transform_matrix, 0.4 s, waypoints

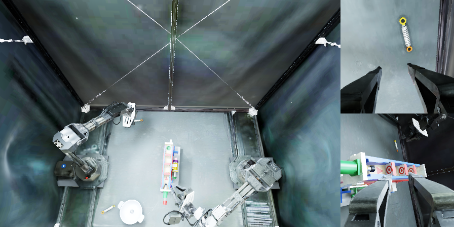R -116 -16 275, 69 62 -36, 56 -15 82, 22. L 297 224 102, 11 -7 -99, 98 -15 12, 35. Camera -219 19 1244, 45 -2 -89, 1 -100 2
right matrix: -0.455 0.559 0.693 -0.116 0.768 -0.148 0.624 -0.016 0.451 0.816 -0.362 0.275; gripper: 0.022
left matrix: 0.155 0.982 0.111 0.297 0.986 -0.148 -0.070 0.224 -0.052 0.120 -0.991 0.102; gripper: 0.035

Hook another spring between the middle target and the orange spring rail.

right matrix: -0.455 0.558 0.694 -0.116 0.768 -0.148 0.623 -0.016 0.450 0.817 -0.361 0.274
left matrix: -0.097 0.995 0.006 0.340 0.995 0.097 -0.005 0.220 -0.005 0.006 -1.000 0.063; gripper: 0.036
